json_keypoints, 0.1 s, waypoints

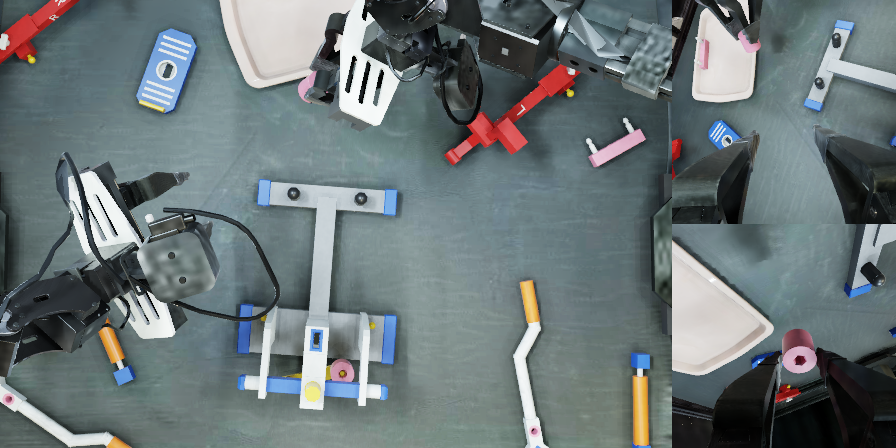R 177 13 104, -16 45 -88, -94 21 28, 25. L 44 130 186, 47 -49 -74, -88 -36 -32, 42. Camera 3 6 871, 3 -2 -100, 0 -100 2
{"right": {"points": [195.6, -40.8, 209.7, 197.7, 8.5, 98.0, 155.7, 18.2, 110.5]}, "left": {"points": [-12.2, 188.7, 274.2, 16.5, 118.6, 176.0, 71.2, 140.8, 195.9]}}

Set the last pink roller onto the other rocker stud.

{"right": {"points": [166.2, -32.7, 237.5, 159.5, 40.6, 141.3, 132.2, 50.6, 156.4]}, "left": {"points": [-3.2, 142.9, 277.6, 53.4, 86.7, 182.8, 98.2, 118.6, 210.7]}}
